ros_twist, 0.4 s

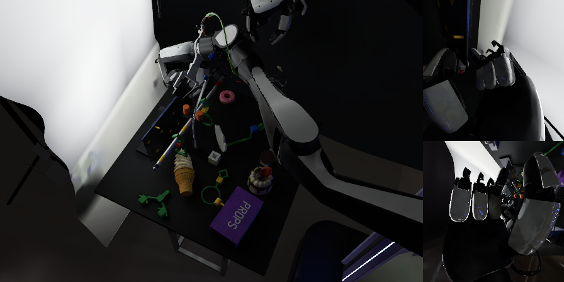R 429 -293 200, -12 56 -82, -98 -21 0, 30, tips 36 99 71, 38 44 76, 22 74 7, 37 72 -7, 50 71 -23. L 579 -92 127, -8 1 -100, 99 -11 -8, 26, tips 25 -96 77, 25 -44 79, 19 -76 9, 34 -74 0, 49 -77 -18. Camera 273 443 832, 21 -50 -84, -92 -40 0

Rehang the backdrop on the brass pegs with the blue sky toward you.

right_twist: {linear: {x: 0.000, y: 0.000, z: 0.000}, angular: {x: 0.00, y: 0.00, z: 0.00}}
right_gripper: {position: 0.035}
right_thumb: {thumb_x: 0.000, thumb_y: 0.000, thumb_z: 0.000}
right_index: {index_x: 0.000, index_y: 0.000, index_z: 0.000}
right_middle: {middle_x: 0.000, middle_y: 0.000, middle_z: 0.000}
right_ring: {ring_x: 0.000, ring_y: 0.000, ring_z: 0.000}
right_little: {little_x: 0.000, little_y: 0.000, little_z: 0.000}
left_twist: {linear: {x: -0.001, y: 0.002, z: -0.006}, angular: {x: 0.00, y: 0.00, z: 0.01}}
left_gripper: {position: 0.000}
left_thumb: {thumb_x: 0.002, thumb_y: 0.030, thumb_z: -0.010}
left_index: {index_x: 0.002, index_y: -0.028, index_z: -0.011}
left_middle: {middle_x: 0.000, middle_y: 0.000, middle_z: 0.000}
left_ring: {ring_x: 0.000, ring_y: 0.000, ring_z: 0.000}
left_little: {little_x: 0.000, little_y: 0.000, little_z: 0.000}
